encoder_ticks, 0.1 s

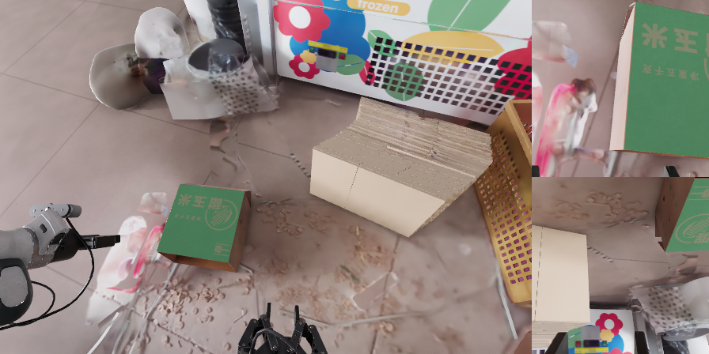R joints 98 -94 4 -159 -50 69 -98, 202 -176 507, 76 5 -65, 3 99 12, 48. L joints 5 -51 13 -160 -7 129 17, 370 325 357, 39 -17 -90, -3 -98 18, 82. Camera 154 -207 1097, 49 12 -87, 6 -99 -10
3167,975,2095,242,1480,2836,930,48,2104,1463,2196,229,1969,3516,2246,82

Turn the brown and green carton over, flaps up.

3169,922,1994,220,1424,2873,961,28,2048,1563,2273,278,1916,3525,2305,82
